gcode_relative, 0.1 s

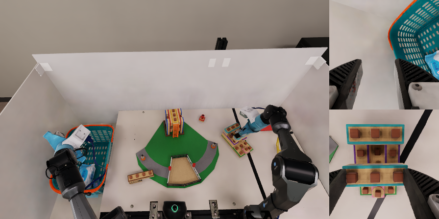R 383 -344 122, 23 11 -97, 46 -89 1, 77. L 267 476 282, 64 46 -61, -29 -60 -75, 43. Camera -80 70 905, 63 0 -78, -2 -100 -1

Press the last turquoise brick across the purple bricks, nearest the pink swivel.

T1 G91 G1 X-1.3 Y-0.6 Z-1.8 A0.3 B-1.3 C-0.1 S36.3
T2 G91 G1 X0.0 Y0.0 Z0.0 A0.0 B0.0 C0.0 S43.3
